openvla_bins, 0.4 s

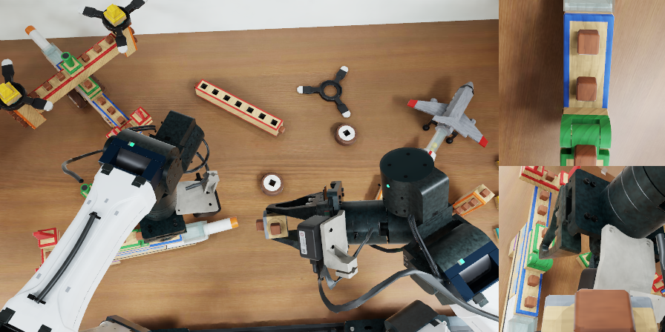R 40 79 572, -95 7 32, -13 -98 -17, 31. L -153 95 717, -16 39 91, 28 90 -33, 57. Camera 893, -1 -36 -93

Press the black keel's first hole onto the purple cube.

128 128 128 128 128 128 0 128 128 128 128 127 128 152
